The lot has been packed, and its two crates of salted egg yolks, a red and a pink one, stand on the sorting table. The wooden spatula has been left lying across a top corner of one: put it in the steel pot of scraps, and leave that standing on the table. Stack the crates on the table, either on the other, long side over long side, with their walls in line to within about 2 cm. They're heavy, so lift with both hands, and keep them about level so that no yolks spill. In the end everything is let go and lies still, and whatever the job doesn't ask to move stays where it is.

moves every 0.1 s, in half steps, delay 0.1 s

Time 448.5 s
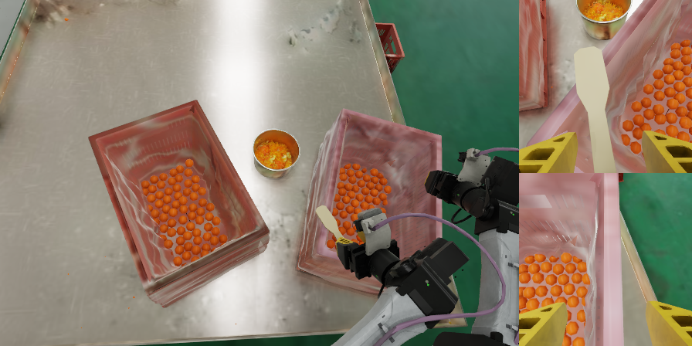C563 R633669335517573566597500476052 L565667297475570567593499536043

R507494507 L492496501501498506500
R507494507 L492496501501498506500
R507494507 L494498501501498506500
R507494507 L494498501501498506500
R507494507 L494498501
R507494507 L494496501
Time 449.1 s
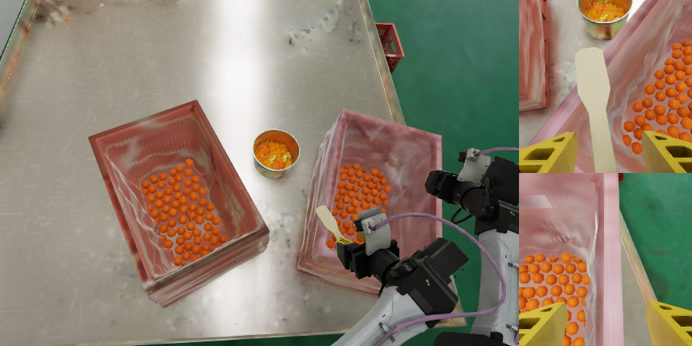C563 R634669335517573566597500475052 L565667297474570567593500536043

R505494507 L494496501
R504496504 L494496501
L494498501
L494498499
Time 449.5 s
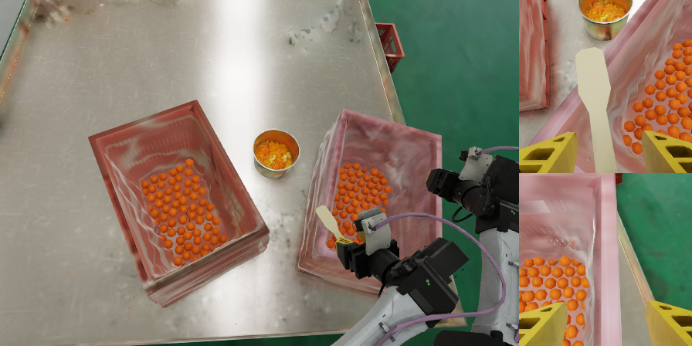C563 R634669336518572567597500475052 L565667297474570567593500536043

L496498500
L496498502
L492504501504496504500
L490512501506494505500
L488524503509488507500
L486534502511486509500
L487534505513486508500
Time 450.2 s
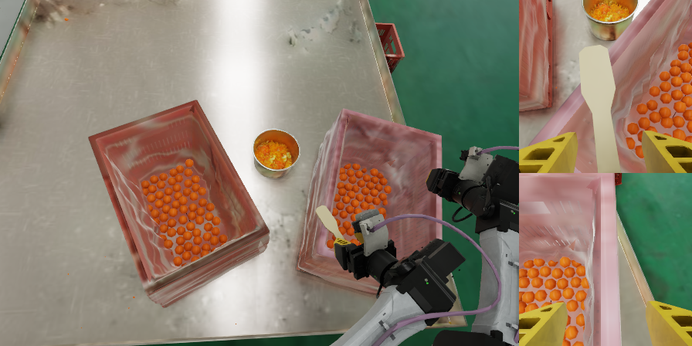C563 R634669336518572567597500474052 L564670297470568567592502539043

L489530507513488506500
L489524509512492503500
L491518509510494503500
L491514507508496503500
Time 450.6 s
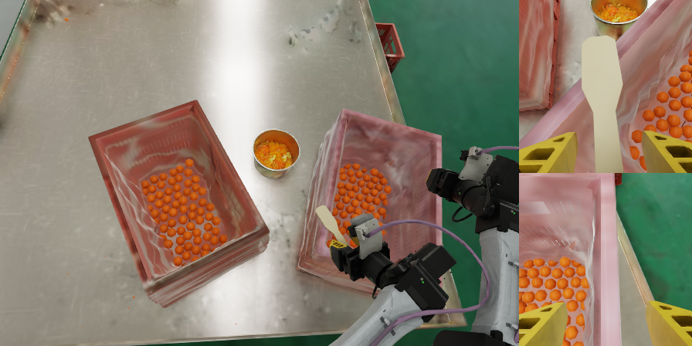C563 R634669336518572567597500474052 L563675298466565568590502543043

L491510507508496501500
L492510503506496503500
L492510499
L492510495
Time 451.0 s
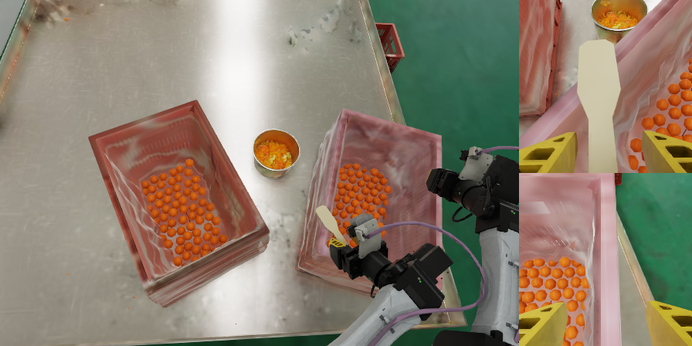C563 R634669336518572567597500474052 L563675299464561571590501544043

L493510493
L493510493
L493510493496500500495
L493510493496500500495
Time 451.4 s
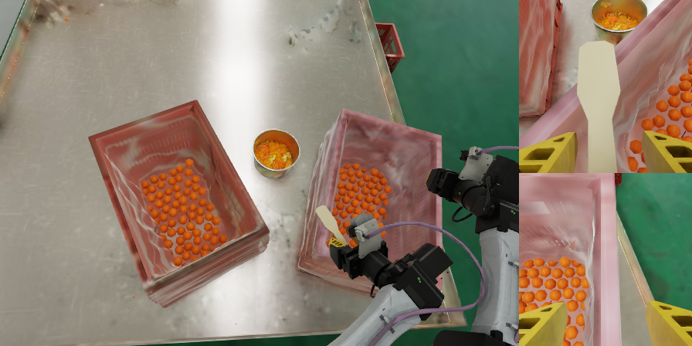C563 R634669336518572567597500474052 L563676299464561571589501545041

L493510493496500500492
L495510491496500500492
L495510491496500500492
L495508491496500500492
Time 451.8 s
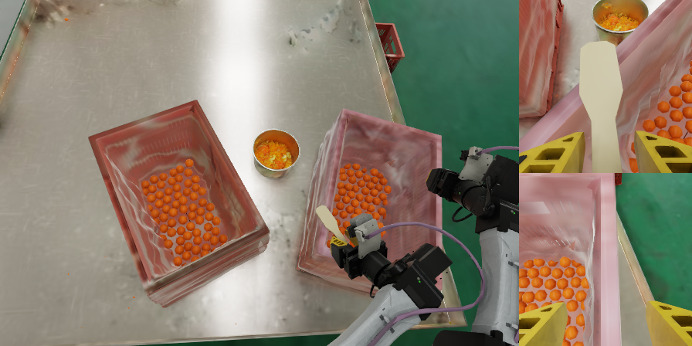C563 R634669336518572567597500474052 L563676299464560571589501545031

L495508491496500500492
L495508491494500499492
L495508491494500499492
L495508491494500499495
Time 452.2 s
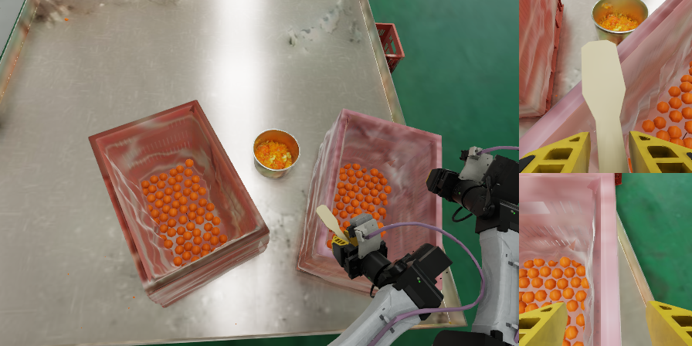C563 R634669336518572567597500474052 L563676299464560571589501545025

L495508491494500499495
L495502491494500499506
L495496491
L495496491
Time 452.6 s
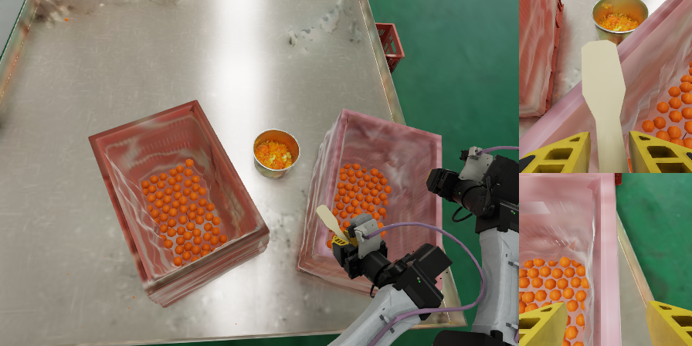C563 R634669336518572567597500474052 L563676299464560571589501545025

L495496491
L497498494
L496498496
L498498496
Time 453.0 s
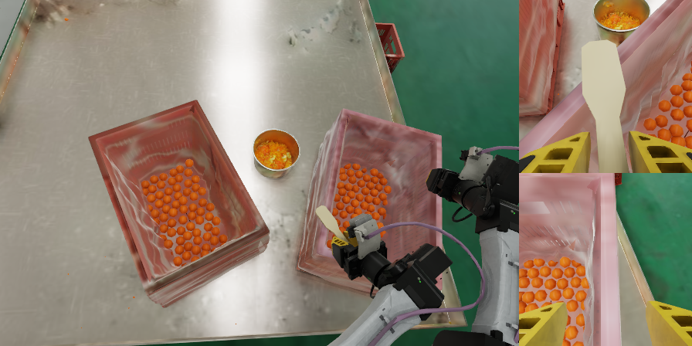C563 R634669336518572567597500474052 L562676299463561570589501545025

L498498496
L498498496
hold
hold
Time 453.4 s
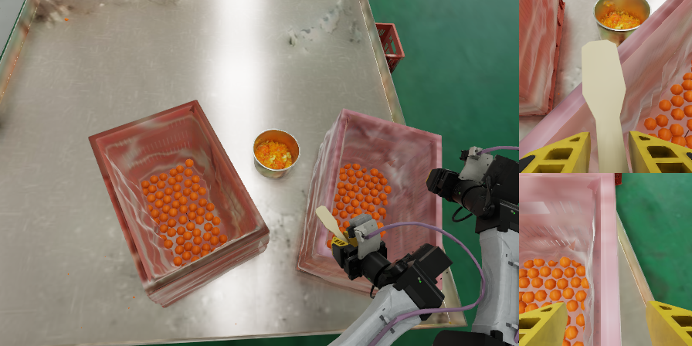C563 R634669336518572567597500474052 L562675299463561570589502545025

hold
hold
hold
hold
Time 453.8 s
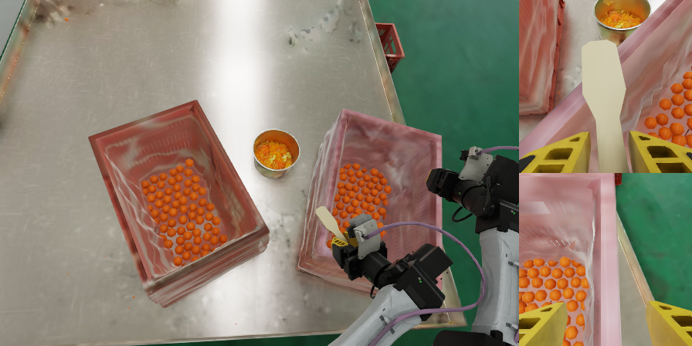C563 R634669336518572567597500474052 L562675298464562570589502545025

L496482504500502500500
L493466507500504500500
L481446528500510500500
L466432549502514500500
L452444567502520502500
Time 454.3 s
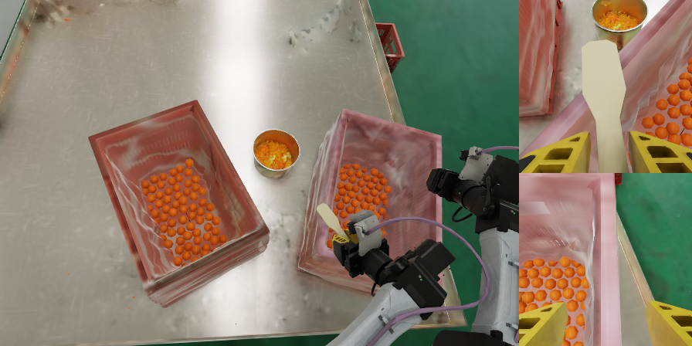C563 R634669336518572567597500474052 L560671301466564569590502543025

L453458577504522500500
L463472578506526501500
L469490581504528502500
L475498584504530502500
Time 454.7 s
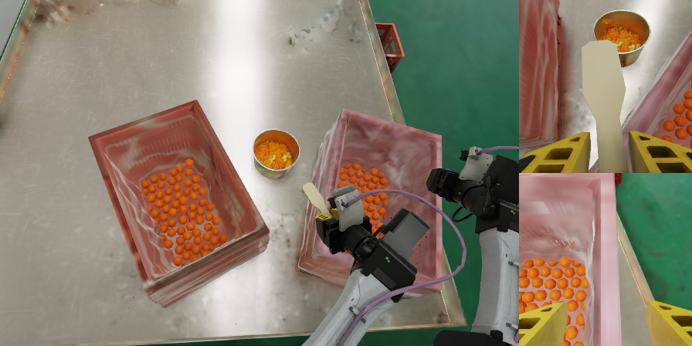C563 R634669336518572567597500474052 L550666312471565570593502537025

L476494586506528501500
L476494588506528499500
L476496588508528499500
L478502588506526499500
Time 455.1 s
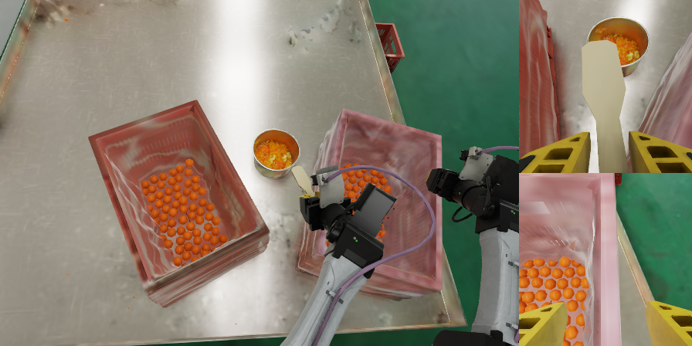C563 R634669336518572567597500474052 L543667324479566572596501528025

L484520589504524500500
L490538591502524500500
L494544592502522500500
L496548590502520498500
